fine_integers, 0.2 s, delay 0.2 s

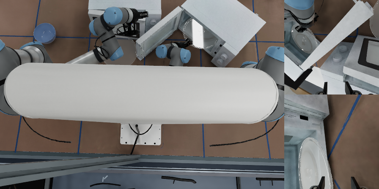R 528 -302 53, 43 -60 -67, -40 54 -74, 56. L 574 5 330, 51 -46 -73, 13 88 -46, 40. Camera -167 -12 1445, 24 1 -97, 2 -100 -1
52777,-30180,5323,-8309,25342,-11271,5618,57360,458,32984,-28,25044,-6627,3975

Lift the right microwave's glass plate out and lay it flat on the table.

53785,-30930,5680,-8000,24498,-12432,5620,57147,-1627,33053,-498,24886,-6868,3932
